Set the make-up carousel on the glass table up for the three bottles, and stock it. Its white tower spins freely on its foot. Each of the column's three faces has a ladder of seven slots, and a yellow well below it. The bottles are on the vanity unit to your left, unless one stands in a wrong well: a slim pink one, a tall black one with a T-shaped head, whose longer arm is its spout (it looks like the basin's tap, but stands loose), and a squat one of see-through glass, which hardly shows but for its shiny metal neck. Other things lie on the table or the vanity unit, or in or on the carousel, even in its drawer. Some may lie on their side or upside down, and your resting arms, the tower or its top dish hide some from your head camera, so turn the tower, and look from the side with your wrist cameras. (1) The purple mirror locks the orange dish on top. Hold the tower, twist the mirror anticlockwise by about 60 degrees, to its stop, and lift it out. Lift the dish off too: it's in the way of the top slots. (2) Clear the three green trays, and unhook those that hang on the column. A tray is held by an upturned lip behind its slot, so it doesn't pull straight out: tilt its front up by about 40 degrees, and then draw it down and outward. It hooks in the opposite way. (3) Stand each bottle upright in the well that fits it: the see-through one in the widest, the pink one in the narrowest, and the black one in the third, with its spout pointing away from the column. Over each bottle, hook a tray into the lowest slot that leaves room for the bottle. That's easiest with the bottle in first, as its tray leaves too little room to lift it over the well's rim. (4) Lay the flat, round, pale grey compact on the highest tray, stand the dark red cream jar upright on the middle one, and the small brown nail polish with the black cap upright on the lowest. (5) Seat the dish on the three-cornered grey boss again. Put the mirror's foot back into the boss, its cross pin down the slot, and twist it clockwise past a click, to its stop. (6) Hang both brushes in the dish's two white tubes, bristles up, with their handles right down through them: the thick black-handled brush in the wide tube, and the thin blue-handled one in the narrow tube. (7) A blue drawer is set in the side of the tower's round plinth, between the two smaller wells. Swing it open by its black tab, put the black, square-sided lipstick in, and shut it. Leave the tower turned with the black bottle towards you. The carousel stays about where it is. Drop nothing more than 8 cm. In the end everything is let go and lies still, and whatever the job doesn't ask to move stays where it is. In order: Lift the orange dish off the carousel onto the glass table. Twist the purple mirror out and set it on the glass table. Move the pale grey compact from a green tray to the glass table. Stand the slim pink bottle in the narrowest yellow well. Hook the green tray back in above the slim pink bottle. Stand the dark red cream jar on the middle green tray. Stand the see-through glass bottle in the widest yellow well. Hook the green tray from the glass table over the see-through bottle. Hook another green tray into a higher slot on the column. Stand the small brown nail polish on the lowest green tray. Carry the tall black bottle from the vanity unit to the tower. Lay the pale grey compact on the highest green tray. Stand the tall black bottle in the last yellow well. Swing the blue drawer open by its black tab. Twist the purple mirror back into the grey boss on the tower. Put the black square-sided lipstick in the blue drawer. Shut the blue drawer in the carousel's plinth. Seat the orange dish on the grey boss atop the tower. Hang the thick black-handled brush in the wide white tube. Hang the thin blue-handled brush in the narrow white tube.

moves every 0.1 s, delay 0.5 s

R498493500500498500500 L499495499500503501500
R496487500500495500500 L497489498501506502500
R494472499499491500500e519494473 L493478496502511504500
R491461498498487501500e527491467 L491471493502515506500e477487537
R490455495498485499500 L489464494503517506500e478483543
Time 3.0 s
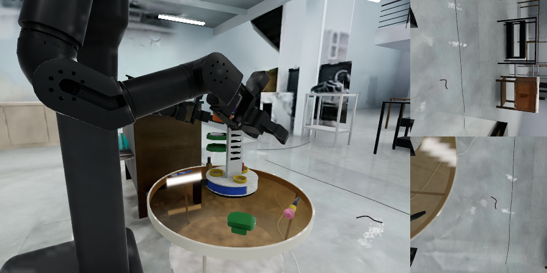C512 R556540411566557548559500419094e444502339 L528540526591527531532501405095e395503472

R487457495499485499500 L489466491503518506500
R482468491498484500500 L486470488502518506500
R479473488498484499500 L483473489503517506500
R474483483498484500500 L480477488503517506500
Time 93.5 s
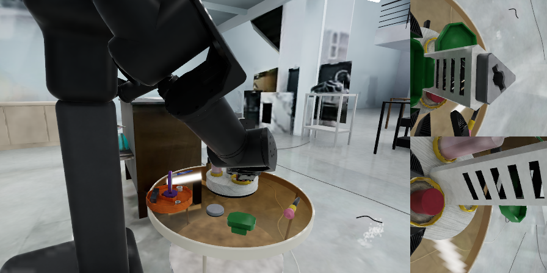C512 R534571426509551586599501489058e485486324 L513539449572570498497501400078e395500483

R500497503
R500497503
R500497503
R500497503
R500497503
R501497502
R501498501
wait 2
L501500500
L502501500
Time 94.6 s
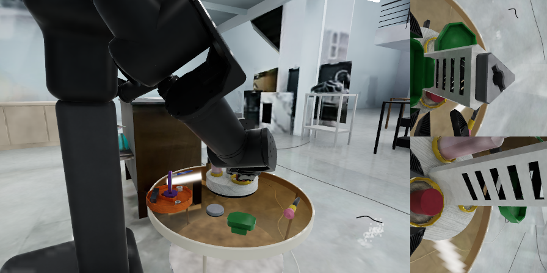C512 R534571426509550586599500489058e485487324 L513539449572569498497500400078e395500483

L504501499
L506501499
L506501499
L506501500
L505500499
L505498500
L505497500
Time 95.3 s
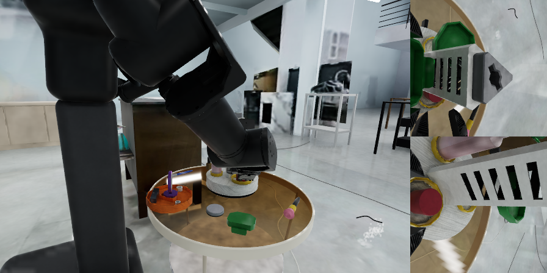C512 R534571427509550586599500489058e485486324 L514539448572569498497500400078e396500482

L505497500
L504498501
L502499501
hold
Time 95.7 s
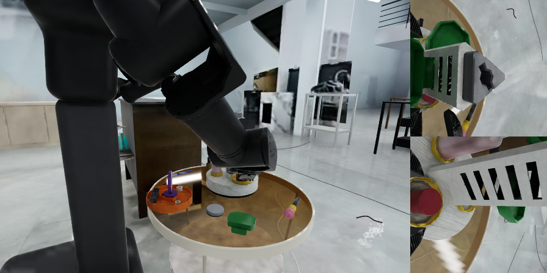C512 R534571427509550586599500489058e485486324 L516538448572569498497500400078e399500482

hold
L499501501500501499490
hold
L499502501500500497490
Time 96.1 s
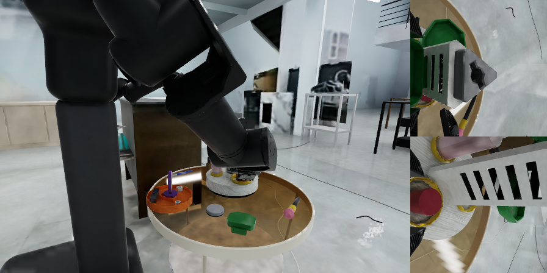C512 R534571427509550586599500489058e485486324 L518537448572569498497500400078e401500481

L499502500500500495490
L498504500500500493490
L498504499500500491490
L497504499499500489490
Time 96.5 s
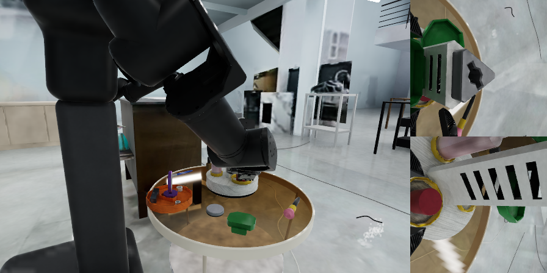C512 R534571427509550586599500489058e485486324 L519537448573569497496500400078e401500482

L497504499499501488490
L496505499499501488490
L496506499499500487490
L497506499499500487490
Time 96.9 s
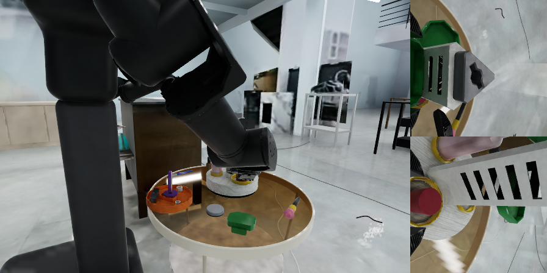C512 R534571427509550586599500489058e485486324 L519537448579562498497501400078e396500484

L497507499500500487490
L497507499500500487490
L496507499499500487490
L497507500499500488490
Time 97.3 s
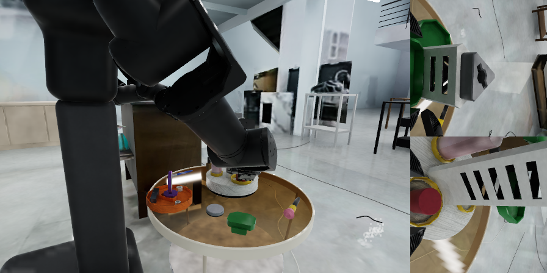C512 R534571427509550586599500489058e485486324 L519538448588547497496500400078e388498486

L497508500499500488490
L498508500500500487490
L498508500500500488490
L498509500500501490490
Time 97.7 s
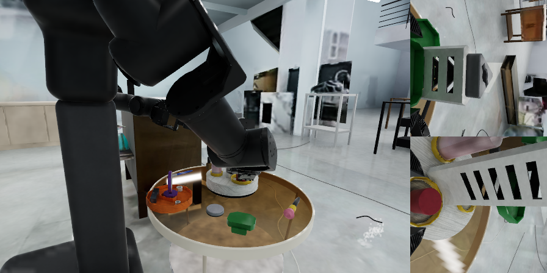C512 R534571427509550586599500489058e485486324 L518539448596527497497500400078e383499483

L499507500500501491490
L499507500500500493490
L499507500500500495490
L499506500
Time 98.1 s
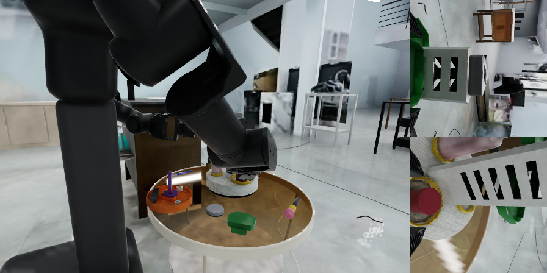C512 R534571427509550586599500489058e485486324 L518539448600508497497500400078e385501477

L498505500501500498490
L498502500
L499502500e502499503
L499502499
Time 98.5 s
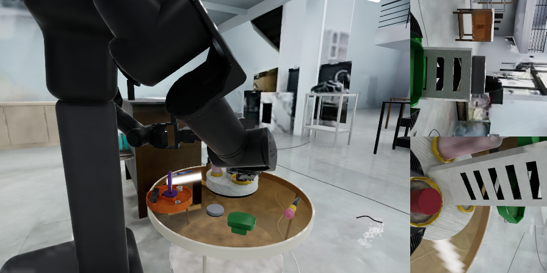C512 R534571427509550586599500489058e485486324 L518540448600495497497499400078e391503472

L499502499
L499502499
L499501499
L499501499
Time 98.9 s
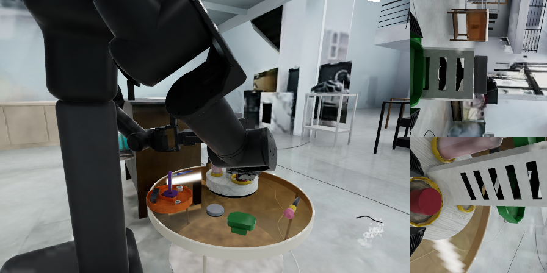C512 R534571427509550586599500489058e485486324 L518541448600492497497500400078e393504470

L499502500
L499502500
L499501499
L499501499
L499502500
L499502500
L499501499
hold
L499502500
L499502500
L499501499
L499501499
L499502500
L499502500
L499501499
L499501499
L499502500
L499502500
R500502504 L499501499500501501518
R501504508 L499501499500501501518
R502508517 L494502500500500500515
R503513522500501500500 L489502500500500500508
R501512521 L475504501
